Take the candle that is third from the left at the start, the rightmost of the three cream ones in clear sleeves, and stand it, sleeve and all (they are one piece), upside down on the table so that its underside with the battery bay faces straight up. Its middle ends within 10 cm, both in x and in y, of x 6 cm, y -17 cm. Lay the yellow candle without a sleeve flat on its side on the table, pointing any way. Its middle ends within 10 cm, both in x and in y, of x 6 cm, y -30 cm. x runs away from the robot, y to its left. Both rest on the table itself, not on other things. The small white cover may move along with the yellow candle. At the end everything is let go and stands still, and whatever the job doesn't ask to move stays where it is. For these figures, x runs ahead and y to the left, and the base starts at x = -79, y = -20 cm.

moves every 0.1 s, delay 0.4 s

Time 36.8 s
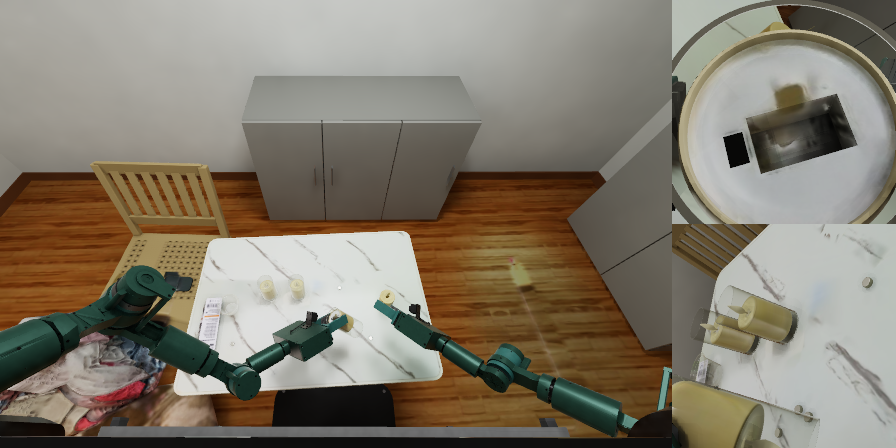C554 R537702327436540565563577515079e636634246 L503709319575540553563433462052e406624296 E500554

R506509506502498484500 L501509499507507516490
R506508506503498484500 L501509499507506515490
R503505503502498490500 L501505499503504508490
R503504503501499491500 L501505499503504508490e504498501
R505506505502498488500 L500507500505505512490e508497500
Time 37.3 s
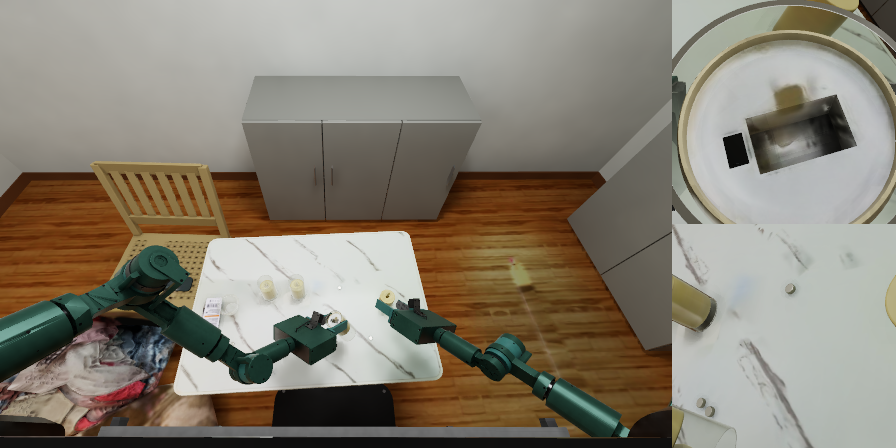C554 R540706330447555564582553522079e629636239 L503714318567555550574459446052e414618303 E500554

R503504504502498491500 L500506500503503510490
R503505503501498491500 L501505499503503508490
R504505504501498490500 L500505500504504509490
R503505504502499491500e481502493 L501505500504504509490e505500498
R502504503502499493500e483501493 L501504500503503507490e499504497
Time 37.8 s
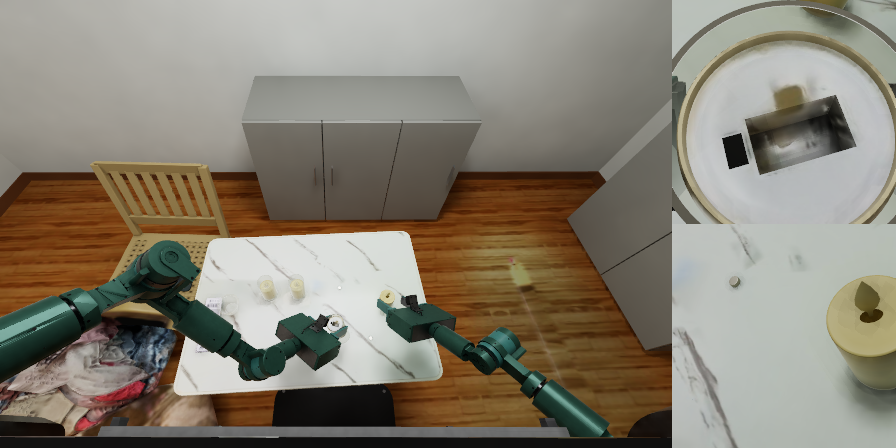C554 R542709332456562565590535527079e621637235 L503717317559564549575478438052e420614304 E500554

R501503502501499494500 L500505500502501505490
R503504502501499494500 L499505499501501504490
R503503502501499494500 L500505499501502504490
R503503502501499494500 L500505500502502504490e495507496
R502503502501499495500 L501504499502502503490e493509495
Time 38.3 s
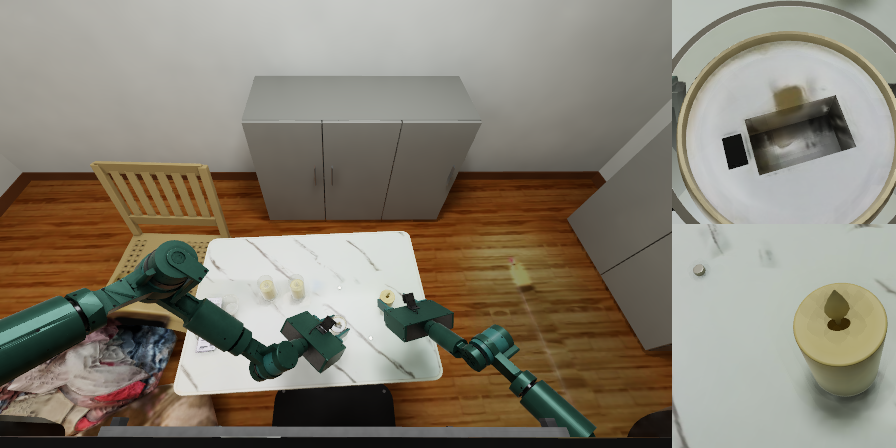C554 R543711334464566566593520530079e614638233 L503719318553569550573493432052e424613303 E500554

R501503501500499495500 L499505499501501503490
R501502501500500496500 L500504500
R501502501501500496500 L500504500
R502502501501499496500 L500504500e490510495
R501502501500499497500 L500504500e488511494
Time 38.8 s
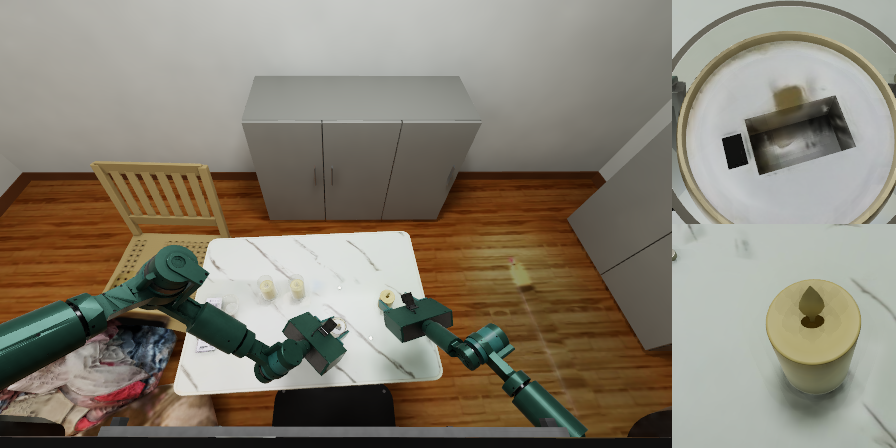C554 R545712334470569566594510532079e609638232 L503721318550571550572499430052e424615301 E500554

R501502502500499497500 L498505500
R501502501501499497500 L499505500
R501502501501500497500 L500505499
R501502501 L500503500
hold
